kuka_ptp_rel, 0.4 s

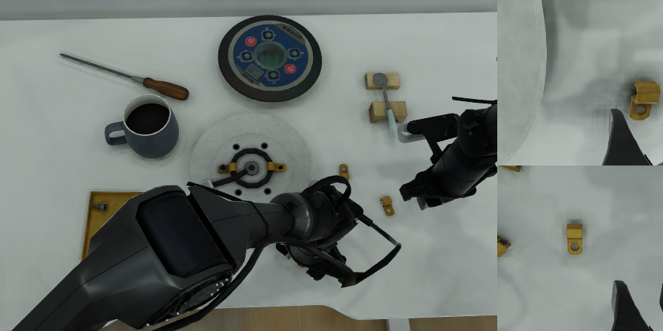R joints 2 124 -49 -2 19 -8, 293 -287 68, -1 0 -100, 24 -97 0, 30. L joints -59 147 -94 4 42 -21, 215 -79 22, -1 1 -100, -68 -73 0, 36. Camera 8 34 863, 41 -4 -91, -5 -100 2

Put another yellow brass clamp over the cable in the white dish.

R: GRIP(30.9)
L: PTP_REL {A1 0.05, A2 1.51, A3 -0.69, A4 0.06, A5 -0.80, A6 -0.12}
L: GRIP(35.8)
